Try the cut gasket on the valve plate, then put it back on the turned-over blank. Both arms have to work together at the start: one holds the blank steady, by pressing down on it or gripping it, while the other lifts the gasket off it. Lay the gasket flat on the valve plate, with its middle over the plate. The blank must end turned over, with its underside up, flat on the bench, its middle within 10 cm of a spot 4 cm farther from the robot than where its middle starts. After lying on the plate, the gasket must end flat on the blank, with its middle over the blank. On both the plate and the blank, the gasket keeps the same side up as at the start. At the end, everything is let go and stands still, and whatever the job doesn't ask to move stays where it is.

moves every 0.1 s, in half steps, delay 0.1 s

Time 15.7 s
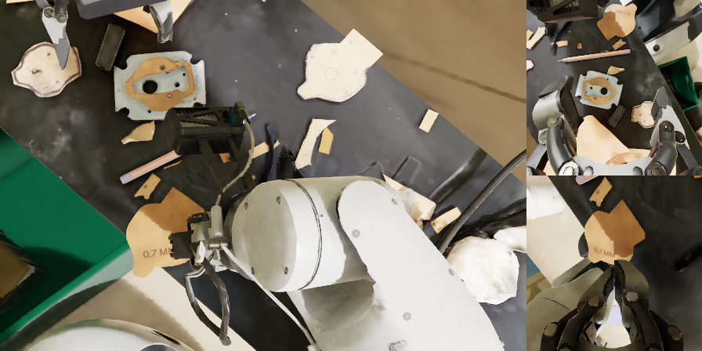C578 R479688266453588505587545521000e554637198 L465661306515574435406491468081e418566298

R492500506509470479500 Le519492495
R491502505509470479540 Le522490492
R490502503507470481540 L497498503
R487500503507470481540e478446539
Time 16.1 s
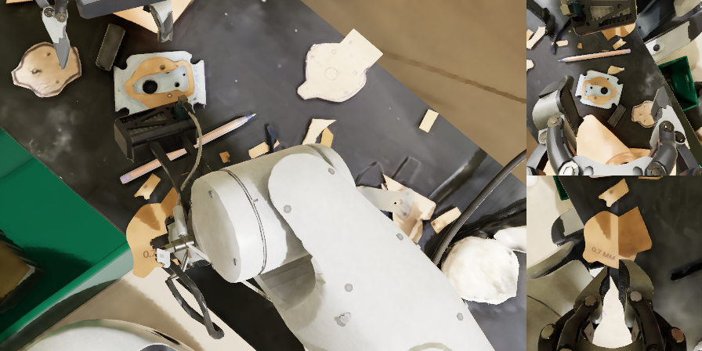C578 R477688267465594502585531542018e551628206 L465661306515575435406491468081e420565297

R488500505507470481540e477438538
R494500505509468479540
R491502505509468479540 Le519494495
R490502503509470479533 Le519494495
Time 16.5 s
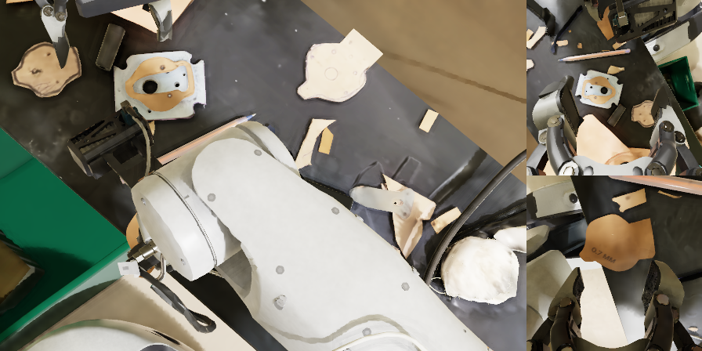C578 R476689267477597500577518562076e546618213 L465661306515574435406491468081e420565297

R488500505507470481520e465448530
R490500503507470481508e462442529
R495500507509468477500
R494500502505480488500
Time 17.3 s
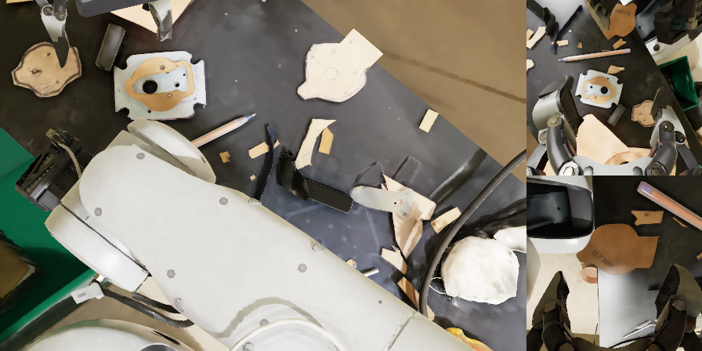C578 R473689268494600503558501581102e538609220 L465661306515575435406491468081e422564296

hold
R501514502
R501524502
R499526498
R496520498e493494504
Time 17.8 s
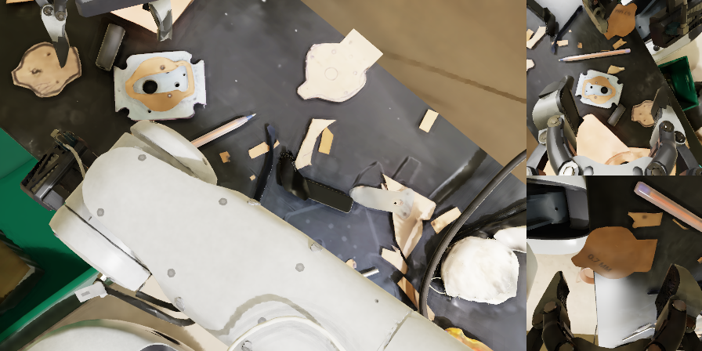C578 R474692269494600504559500581102e537609220 L465661306515575435406491468081e422564296

R497518500e493488504
R503514500
R502508499
R499508498
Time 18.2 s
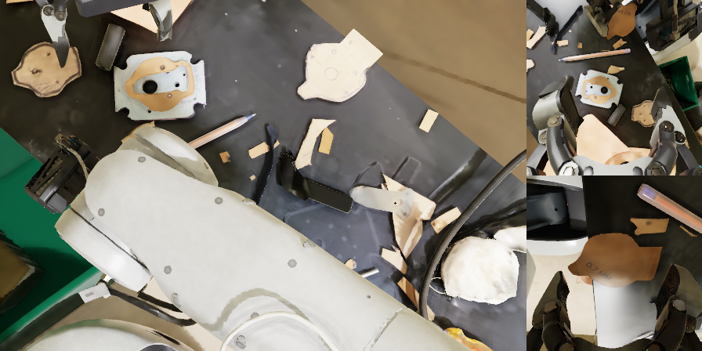C578 R474695269494600504559500581102e536609220 L465661306515575435406491468081e422564296

R497510500
R497510500500500500495
R497508500500500500495
R496504498498500501492
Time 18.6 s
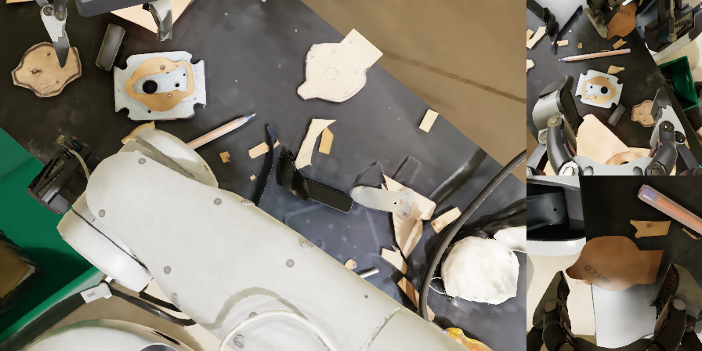C578 R474696269495600504558500581100e536609220 L465661306515575435406491468081e422564296

R499500498498500501495
R497500497498500501493e498490501
R496502495498500501495e497490503
R499502496500500500492
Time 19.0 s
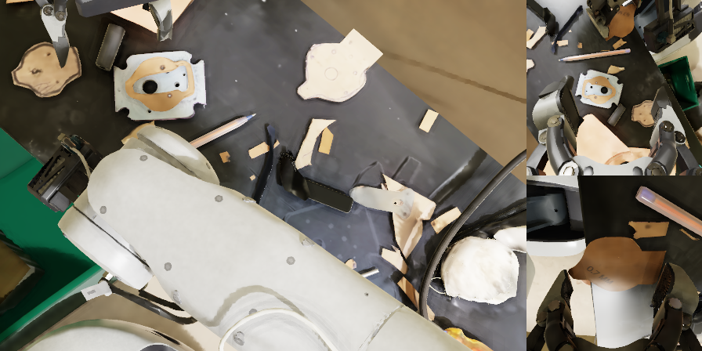C578 R474696269494600504559501581093e536609221 L465661306515575435406491468081e422564296

R497502497500500500493
R497502497500500500488
R499500496498500501488
R499500496498498501489
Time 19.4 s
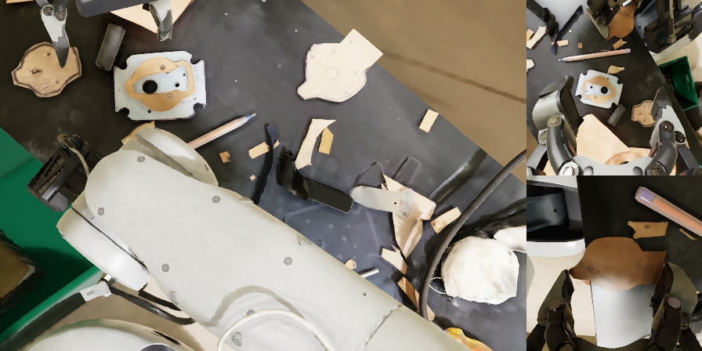C578 R474696269494600504559500581092e536608221 L465661306515575435406491468081e422564296

R499500496
R497500497
hold
hold
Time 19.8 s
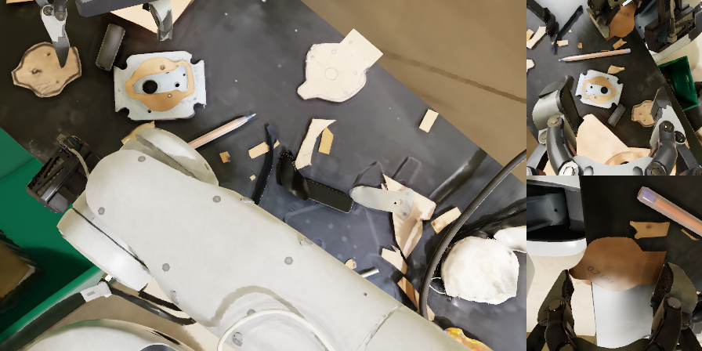C578 R473696269494600504559501581092e536608221 L465661306515575435406491468081e422564296

hold
R499486498503500500490 L508494491489492499511
R499472498504498502490 L516488482477484498511
R504458507518494509490 L515490480475480498506
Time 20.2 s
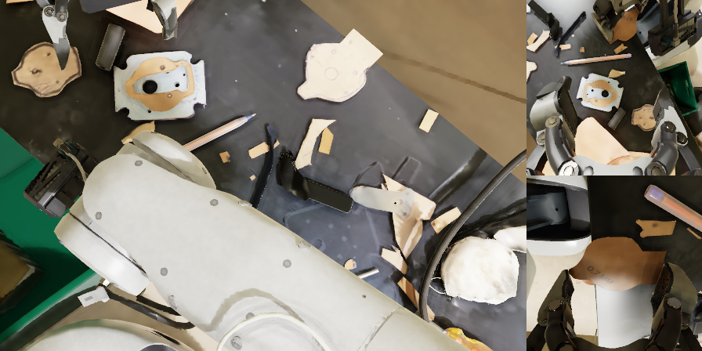C578 R473695268494600504558501582092e537607220 L467659305518571432407490465088e422565297

R505452512530490514490 L515490480475480498500
R509452508534488516490 L515488480473482496500
R512452508534488516490 L516488479473482496500
R516452510533490517490 L516488479475480498500
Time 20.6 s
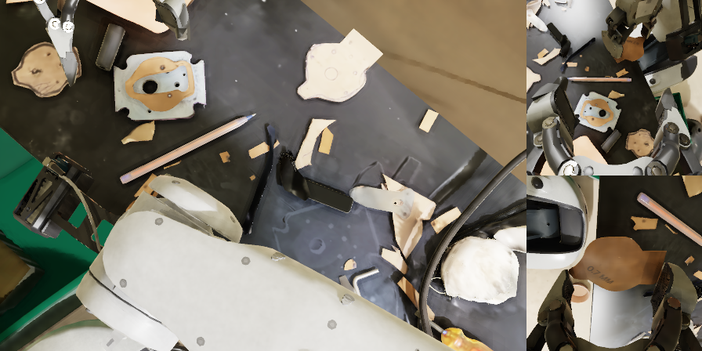C578 R473687269483596522551490585092e547603214 L470657301530557423412484454091e420569299

R519452510533490517490 L515488477473480496500
R521452509534488516490 L516488476472482495500
R523454509533488514490e557512437 L516486476472482495500
R526458509531490516490e553520432 L516484476473482496500
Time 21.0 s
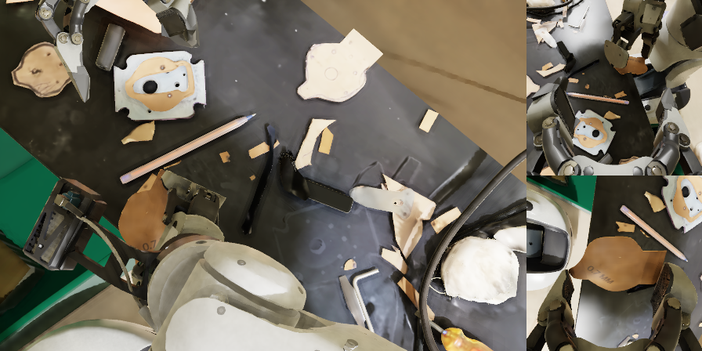C578 R475678270469586541544475586092e558602203 L474654297542541419419477446091e414574302

R525460511531490518490 L516486476472482498500
R527462511533490517490 L516488476472482498500
R532464510533490517490 L515488477472480498500
R532464510531490516490 L514490476475480498500
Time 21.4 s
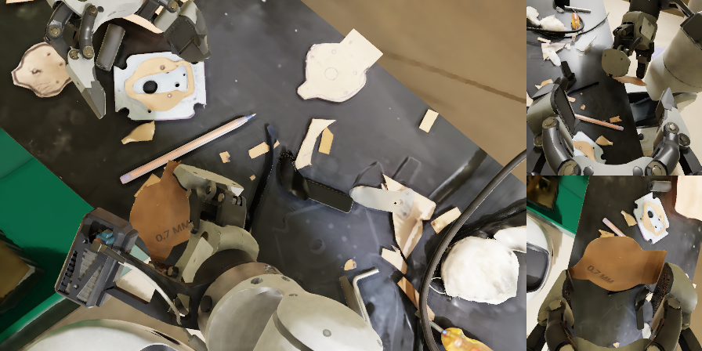C578 R478670272454569556540460582092e567605190 L478650293555524420426468441091e410577303

R535464510531490516490 L514492476475482498500
R532464510531490516490 L514492476472482498500
R535466510531490516490 L514492476472482498500
R533466511531490516490e513532447 L514494476473482499500
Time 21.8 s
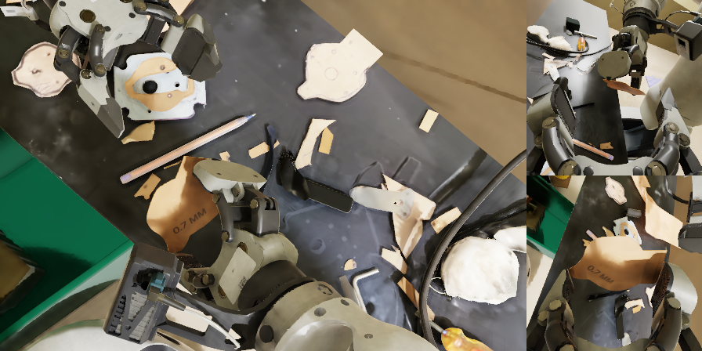C578 R482662273441548564537446575092e572609178 L482647289566507425434458437091e408579304

R537468513531492516490e508534454 L514494476475482498500
R536464515530492517490 L514496476475482498500e465528505
R537464516531492516490 L516496476472484498500e460534505
R527478514521496509490 L511492485482490497500
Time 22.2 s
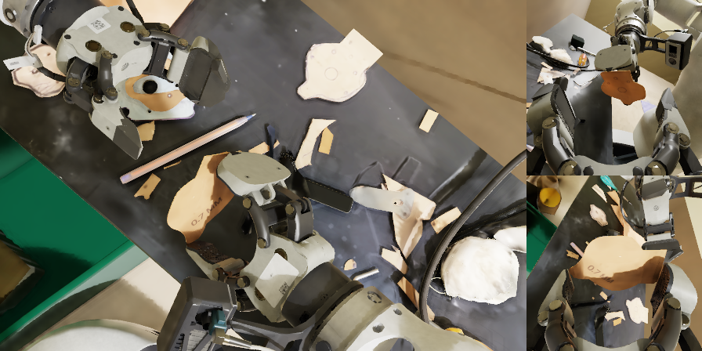C578 R487655274430526566538435566092e574614170 L485646285576493435442448437091e405582304

R525484511516498507490 L508496485486492499500
R522476510521494509490 L511496485483488499500
R526478512521496509490 L509500482483490499500e480524504
R519486510511500504490 L505502488489496499500e476524502
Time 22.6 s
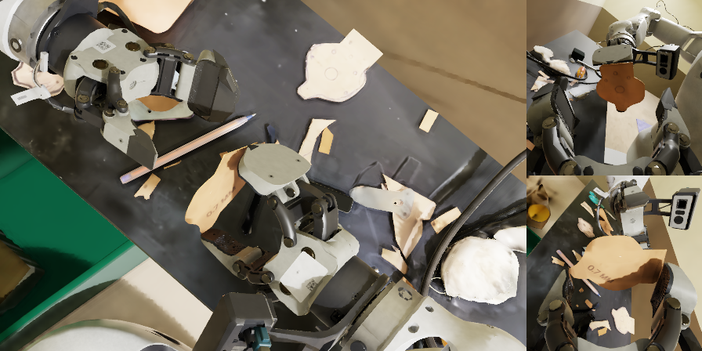C578 R490651275425511565540429558092e574617168 L488645283581485443446442439091e403585305

R515488508510498502490 L505498493490496498500
R515484508512496505490 L506498492492494499500
R516486510512498505490 L507500489492494499500
R512488508511498504490 L504502489492496499500e487516500
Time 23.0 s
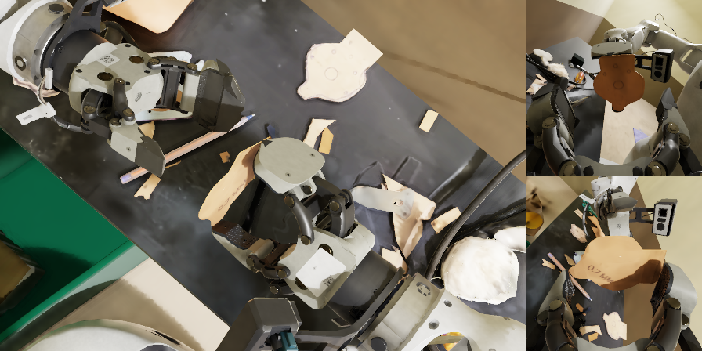C578 R492648275423504563541427554092e574618168 L489645282583480448448439440091e401588305

R512486508513498503490 L505500491490496498500e484518500
R512486508513498503490 L506498492490494498500
R511488507508500504490 L504500492494496500500
R507494505 L500500494
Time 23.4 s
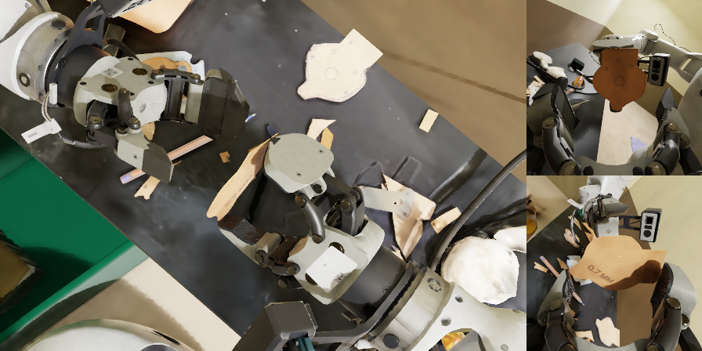C578 R493647276421497561542424550092e573620169 L490645280585477452450436442091e399590306

R504496505 L499500496
R505496506
R505494506
R504494505
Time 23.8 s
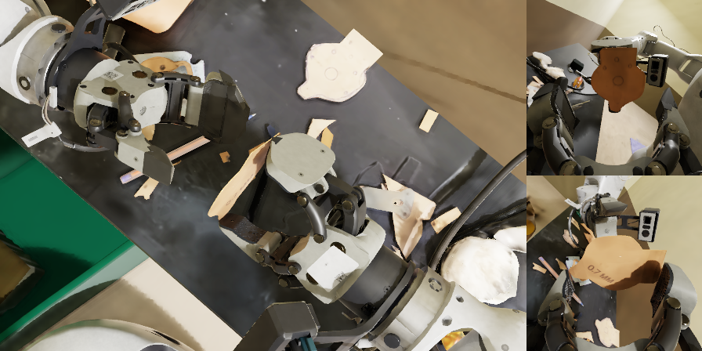C578 R494646276421496562542424550092e573620169 L490645280585476453450436442091e399591306

R503496503
hold
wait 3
L511498491
L520498483500502500500
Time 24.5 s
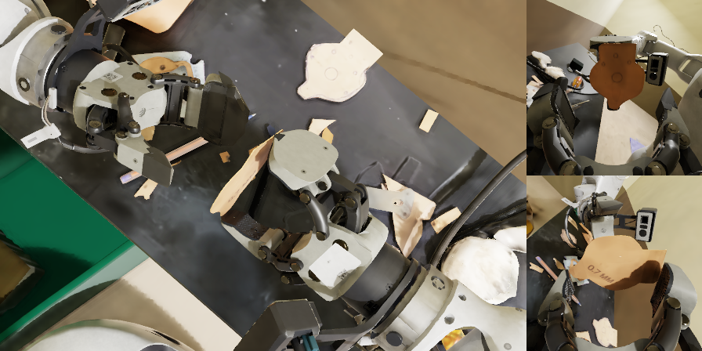C578 R494646276422496562543424549092e573620169 L491645280585477453450436442091e400590306

L522496479
L518496485500504500500
L511496488e500506500
L511498491e496508501
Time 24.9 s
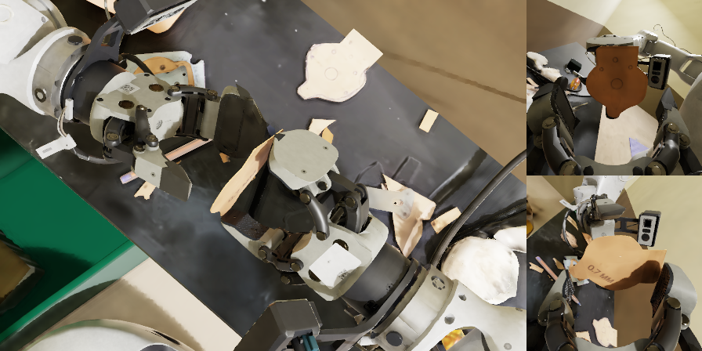C578 R494646276422496562543424549092e573620169 L494645276584477451449436443091e403590306

L510496494
L511498491
L511498488
L509498489
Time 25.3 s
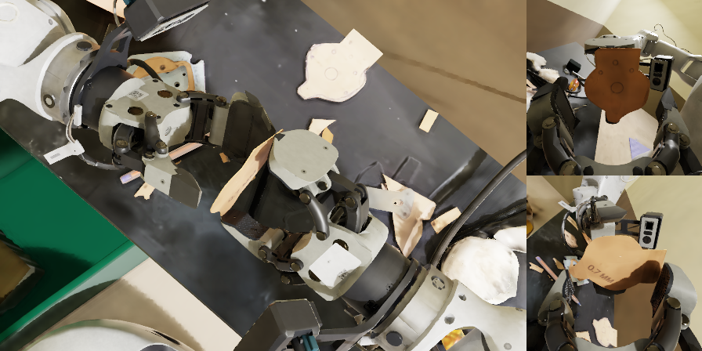C578 R494646276422496562543424549091e573620169 L496644275584477451449436443091e403591306

L506498492500502500469
L503500497500502500469
L502500499500502500480
L502498499500502500490
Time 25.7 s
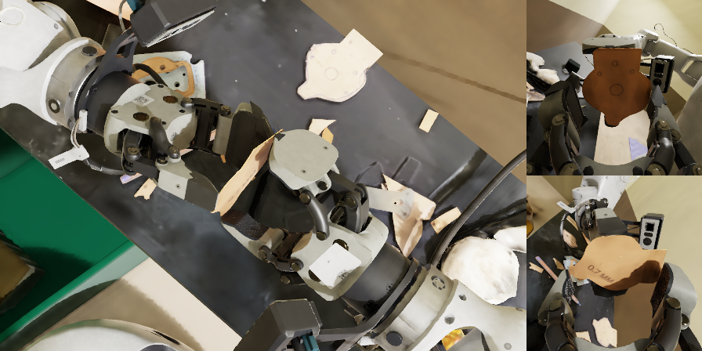C578 R494646276422496562543424549091e573620169 L497644274584477451449436443072e404591306

L502498499500502500490
L502498499500500500490
hold
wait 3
R499500498500498500530
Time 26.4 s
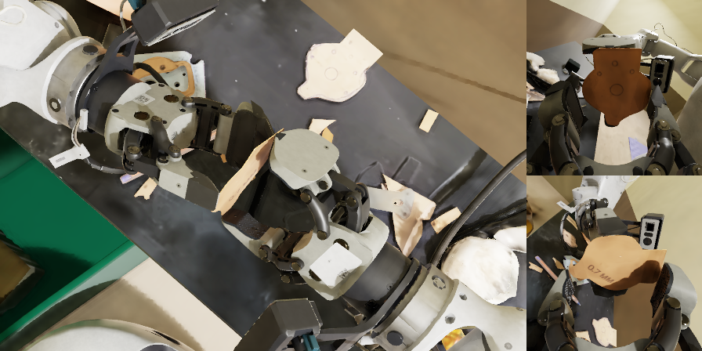C578 R494646277422496562543424549091e573620169 L497644274584477451449435443072e404591306

R499500498500498500530
R500500500499500498522
R501500502500500500506
R500500500
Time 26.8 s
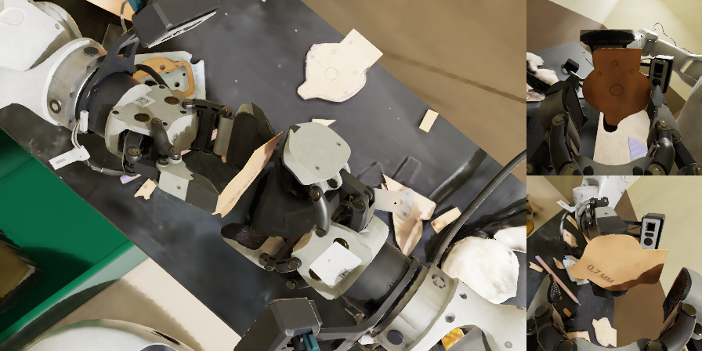C578 R494646277421496562542424549120e573620169 L497644274584477451449435443072e404591306

hold
hold
R516500484497504503500 L486502514505500503490
R532500470494506505500 L472504526509500508490
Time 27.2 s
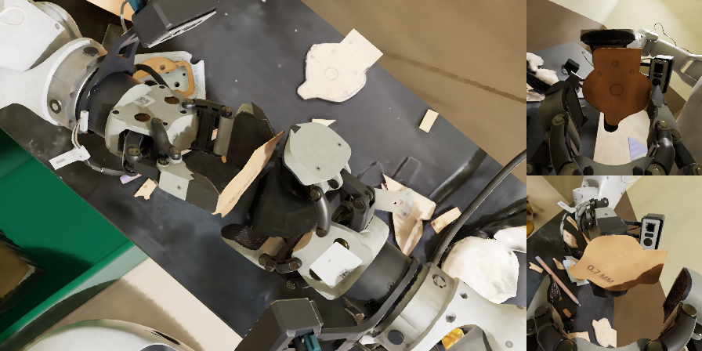C578 R494646276421496562543424549120e573620168 L497644274584478450449436443071e404590306

R546502464486514514500 L467514525515500518490
R549500465480520522500 L467524520523500528490
R546502464477520525500 L471530509526500528490
R547502466475520523500 L476536502527500529490
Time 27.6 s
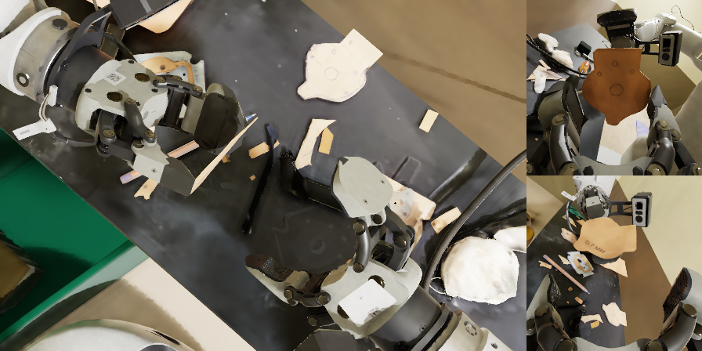C578 R503645270429494570556435551120e575619157 L491648278586497449458437435071e400581303

R548502467475522523500 L479540494526500531490
R550500469478522524500 L482540491527500529490
R550498469478522524500 L484542487527500529490
R549498472477522525500 L484542484524500529490
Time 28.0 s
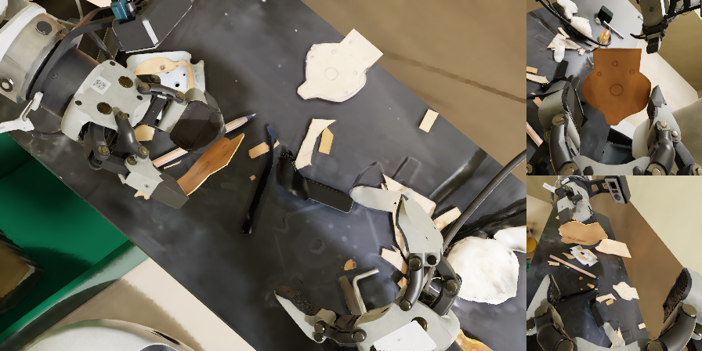C578 R512645264442496581574455551120e574618143 L487657278584525452472444422071e405568299

R551496473477520525500 L484542484524500529490e532452473
R552496475478520524500 L484542484526500531490e534456469
R553494476480522522500e479494437 L486540483526500531490
R552492475480522522500e474494438 L486540483526502531490
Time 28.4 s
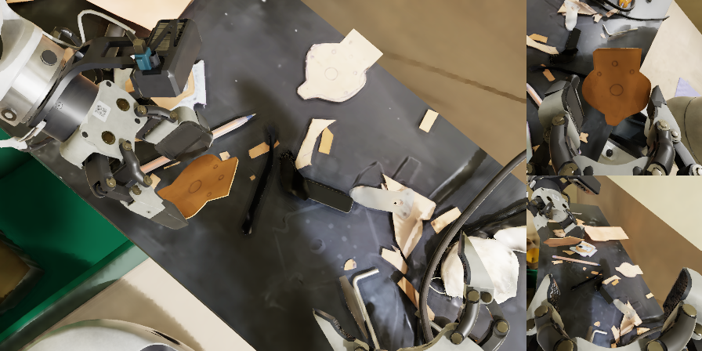C578 R523645259455501589587479544120e571616131 L484666275576551460484455412071e413559293

R551494473478522524500 L486542483524502529490
R549496475478522524500 L489540483524502529490
R528494484489512512500 L487542482524502529490
R509494495 L489542483524502529490
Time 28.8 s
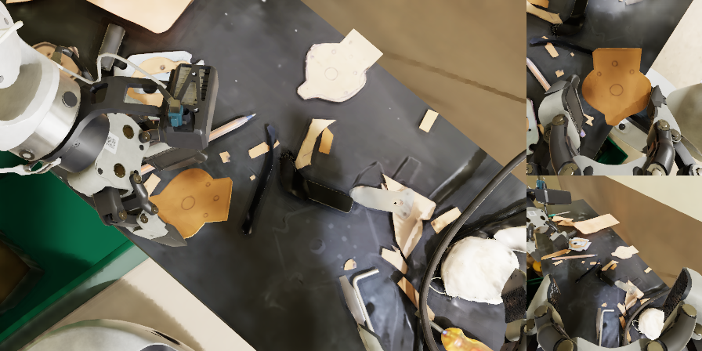C578 R532644255467509594594499533120e566614121 L481675274562573472493470405071e424552286

L490544485524502529490
L493544488526502531490e555498472
L495544488524502532490e556504474
L500544487522504529490
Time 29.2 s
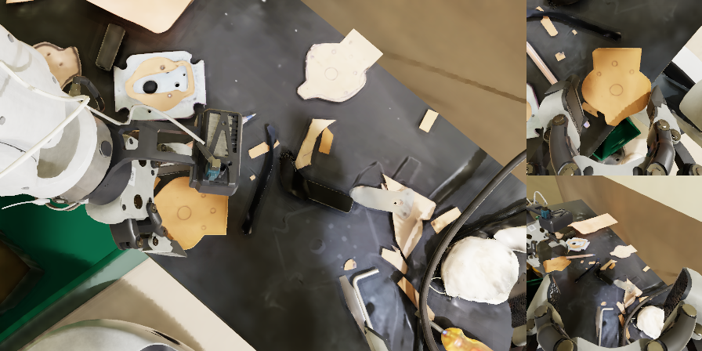C578 R533644255468509594595500532120e566614120 L479685273544589489498489401071e437550279

L501542492517504520490
L502540493512502514490
L499530496505502506490
L500520494
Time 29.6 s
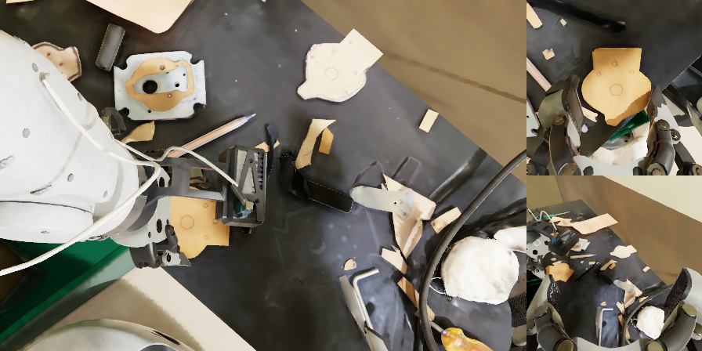C578 R533644255468509594595500532120e566614120 L479693272531595499498500400071e447553276

L500510500500500500518
L501504502500500500518
L501502502500500500513
hold
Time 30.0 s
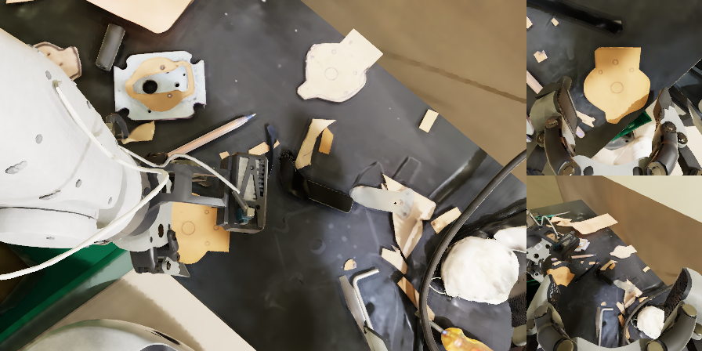C578 R533644255468509594595500532120e566614120 L479694272531595499498500400087e449555276

hold
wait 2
L499486508500504500500
L499470514500508500500
L498462523502520499492
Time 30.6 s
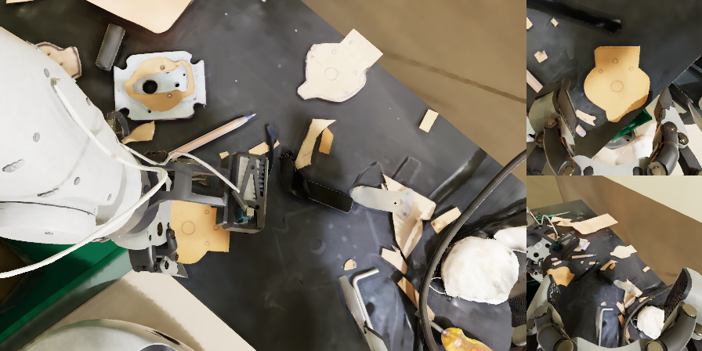C578 R533644255468509594595500532120e566614120 L479693272531595498495499400088e448554276

L496464524500532500492
L494470534502534499494e469480497
L497474539502532499500e470486504
L494480539500532500500
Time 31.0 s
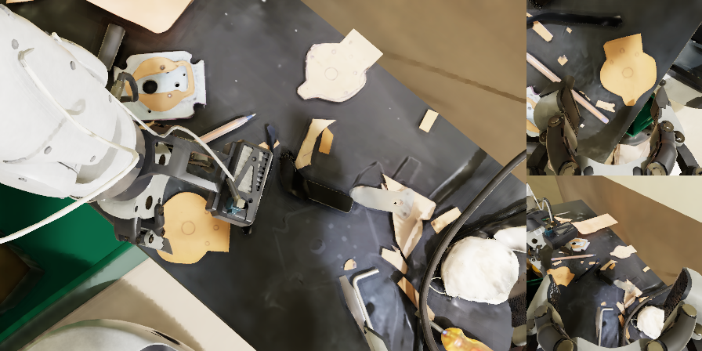C578 R533644255468509594595500532120e566614120 L478686276529595490472499404080e443549273

L495484544502534499500
L495488544502534499500
L495492544502534499500
L496496542502534499500
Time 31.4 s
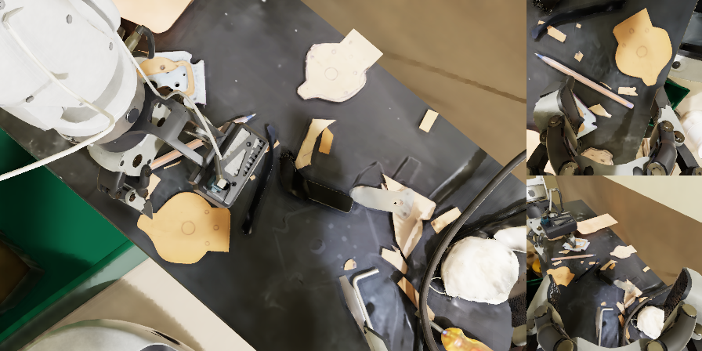C578 R533644255468509594595500532120e566614120 L476684284525595483448499415080e440549276

L493498542499532498500e480516532
L493500542499532498500e478518536
L495502541499534498500
L494502539500534500500
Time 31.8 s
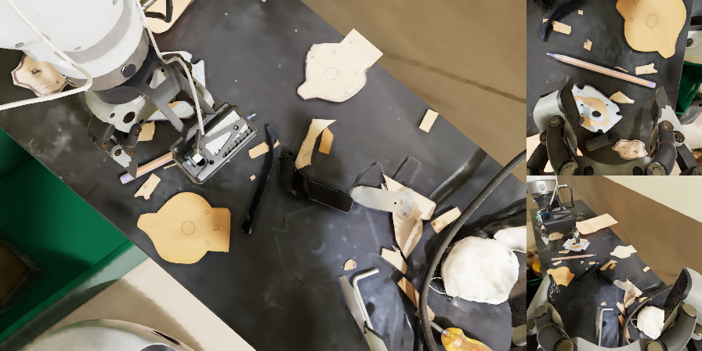C578 R533644255468509594595500532120e566614120 L475683292520595477428499431080e437552281

L493502542500534500500
L494502539499534498500
L494504539499534498500e486524530
L496502524500518500500e488516520
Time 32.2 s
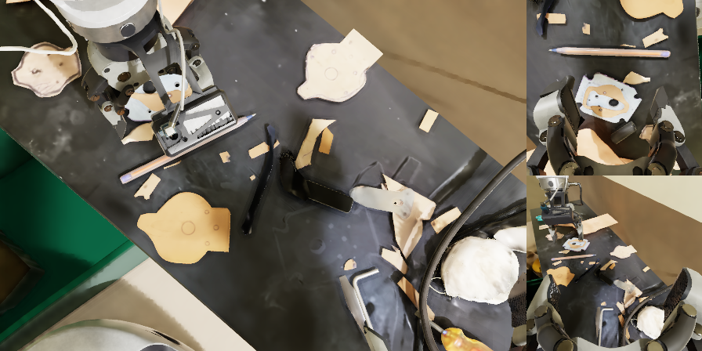C578 R533644255468509594595500532120e566614120 L473684300513595472412499453080e436556285

L501504520500516497500
L498506520499522498500
L498506523499520498500
L502504512500512500500
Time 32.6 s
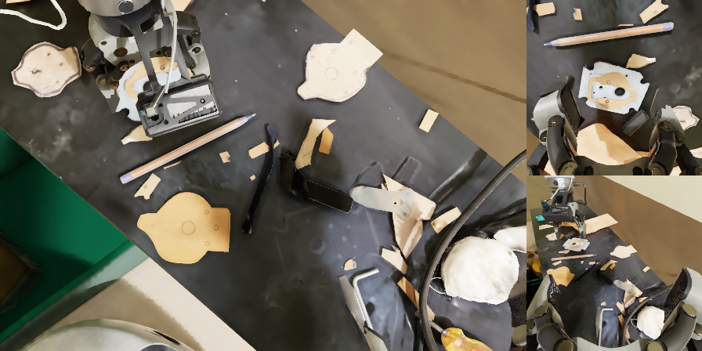C578 R533644255468509594595500532120e566614120 L472684305509595470406499466080e436560289

L502504509500510500500
L501506507499512498500
L499508508499512498500
L499508508500510500500
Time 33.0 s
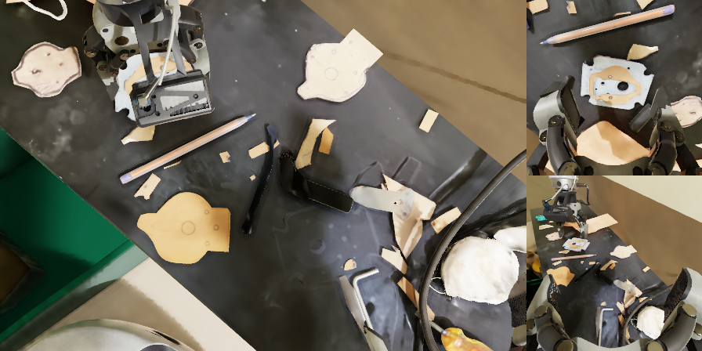C578 R533644255468509594595500532120e566614120 L471686307507595470403499475080e437562290

L501506510500510500500
L499506508499512498500
L501504504499508498500
hold
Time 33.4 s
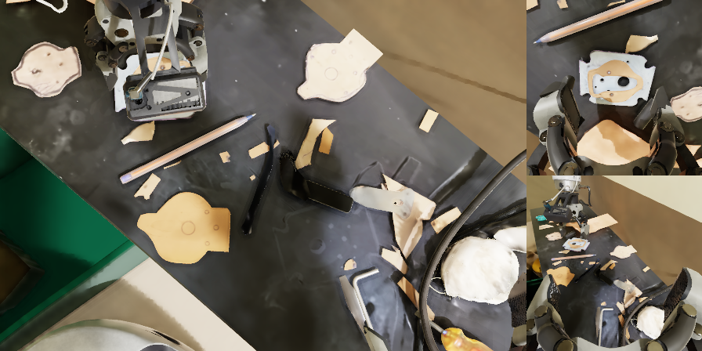C578 R533644255468509594595500532120e566614120 L471687309505595469402499482080e438564291

hold
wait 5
L500514500
L500524500
L500526500
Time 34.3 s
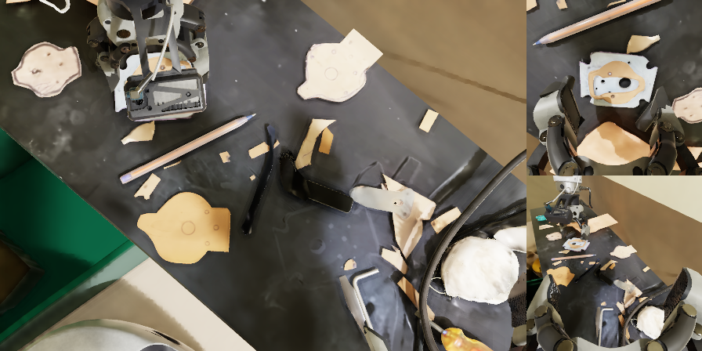C578 R533644255468509594595500532120e566614120 L471689309505595469401499483080e438565292

L501520502
L500516500500498500500
L500514500
L500510500
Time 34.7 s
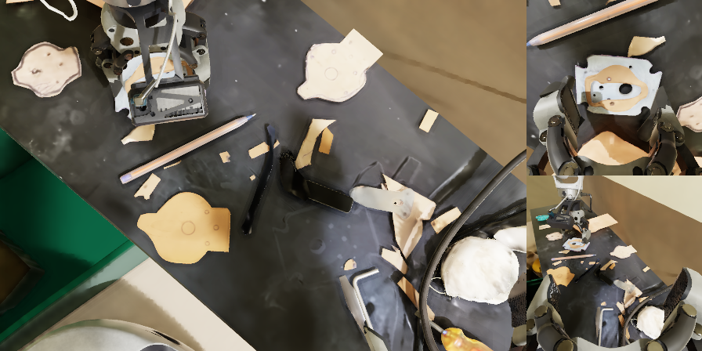C578 R533644255468509594595500532120e566614120 L471692309505595468402499482080e439568293

L501510502
L500512503
L500510503
L500506500
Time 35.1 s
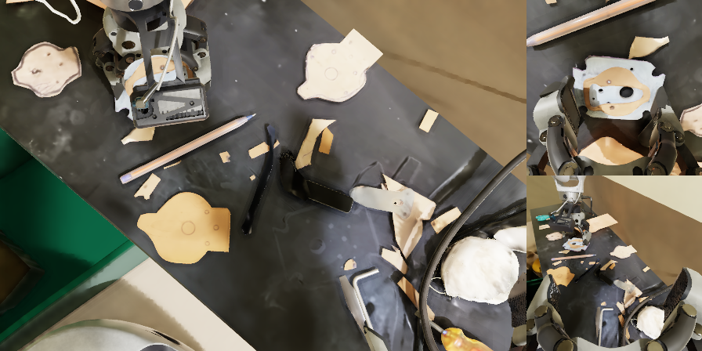C578 R533644255468509594595500532120e566614120 L471694309505595468402499482080e440569294

L498506501503498500493
L498504501503498500493
L496504501501500502493
L494504500
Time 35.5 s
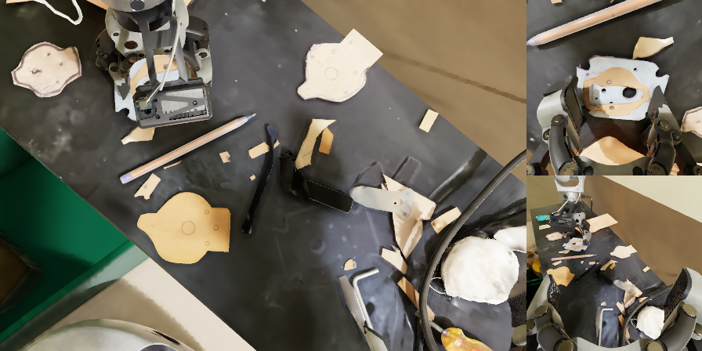C578 R533644255468509594595500532120e566614120 L472694309506595469402500481073e440569294

L493504501501500502492
L493504501500500503493
L492504499500500503488
L492502499501500502488
